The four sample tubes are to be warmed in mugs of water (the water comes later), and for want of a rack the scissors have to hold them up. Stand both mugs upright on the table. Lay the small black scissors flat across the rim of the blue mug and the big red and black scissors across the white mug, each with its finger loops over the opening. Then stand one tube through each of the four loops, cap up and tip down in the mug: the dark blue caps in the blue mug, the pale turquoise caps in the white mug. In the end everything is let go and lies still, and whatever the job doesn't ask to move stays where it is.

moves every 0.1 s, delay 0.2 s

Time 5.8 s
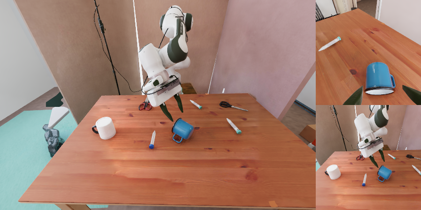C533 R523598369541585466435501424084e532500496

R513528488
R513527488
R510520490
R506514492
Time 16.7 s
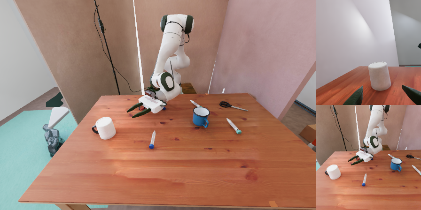C533 R456604385419515444445514583084e532502492

R492501498503498503500
R493501498503499502500
R494502498503498503500
R492502499503498503500
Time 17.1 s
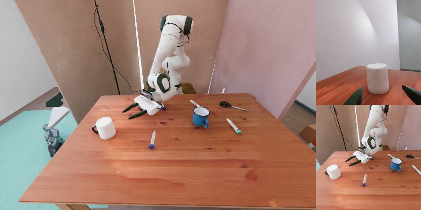C533 R452605385420514442442507581084e531503490

R491503499503498502500
R492502498503498502500
R494501498502498502500
R497501499
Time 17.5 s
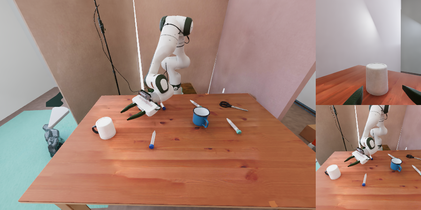C533 R449605385421514440440502580084e530504489

hold
hold
hold
hold
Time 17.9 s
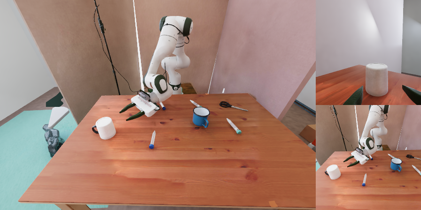C533 R448606384421514440439500579084e530504488

R495503496
R490506492
R482512486
R479515483
R477514481
R477512481
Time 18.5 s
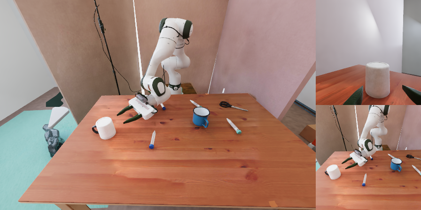C533 R442610380421513440439500579084e529509482

R477509481
R477508482
R480506484
R483504486
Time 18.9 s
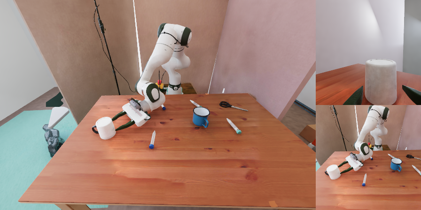C533 R434614373421513440439500579084e526515475

R489502491
R492501494
R497500498501500499460
R498500499501500499460
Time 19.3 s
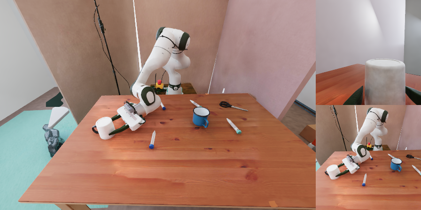C533 R427615368421513440439500579084e524520471

R500500500500500500460
R500500501500500500460
R500500501500500500460
R500493501
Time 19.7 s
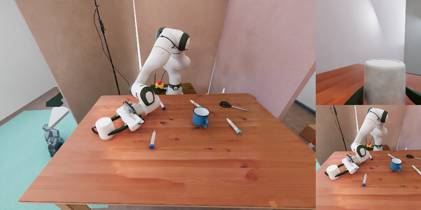C533 R427615367422514440439500579081e524520471

R500487501
R503476502
R507471504
R515473507
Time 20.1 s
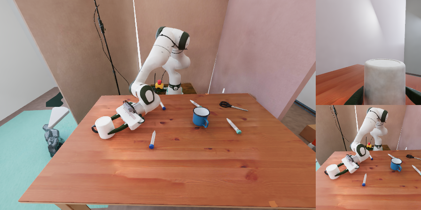C533 R427612368422514440439500579081e524519472

R519477510
R521479511
R520477511
R519476511
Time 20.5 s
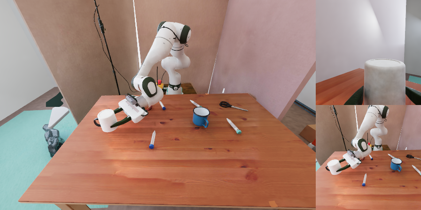C533 R434603370422515439439500579081e526511480

R519477511
R516481509e509488518
R512485507e508491513
R506492503485503489490
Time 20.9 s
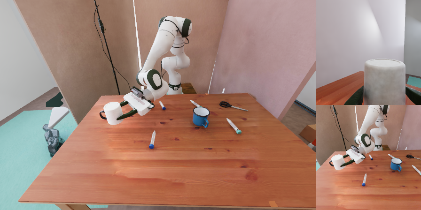C533 R442594374422515439439500579081e529505488

R501496502470506477490
R498498501463507472490
R499498499459508470490
R500497499458508469490
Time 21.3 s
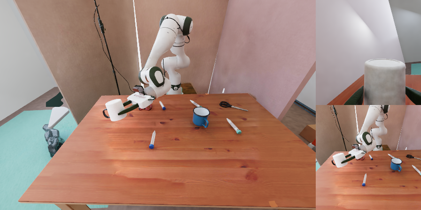C533 R444592376421515440448538577081e530503491

R500497499460507470490
R500497500476504482490
R500497499474504482490
R500497500462507472490
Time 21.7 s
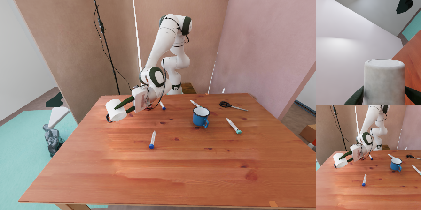C533 R444592375421515440484589543081e529503491

R500497499457507468490
R499497500459507469490
R499496500475504482490
R500497499474504481490
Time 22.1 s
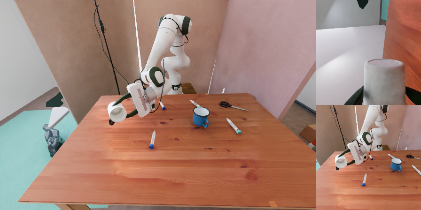C533 R444592375421515440526596490081e528503492

R500497500461507471490
R500497499459507469490
R499497500475504482490
R500497500474504481490
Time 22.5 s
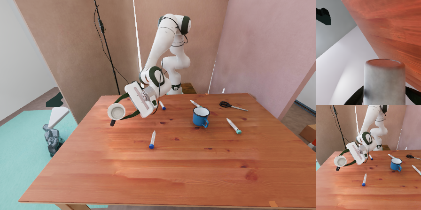C533 R444592375421515440554565446081e528502492

R500497500466506474490
R501497500465506474490
R505499503481504486490
R511501505497501497490
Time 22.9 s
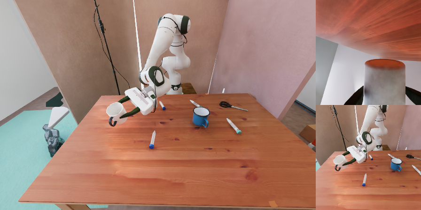C533 R444592375422515440562513422081e527502493

R520504509501500499490
R525504512501500498490
R526506514501501498490
R525506513501501499490
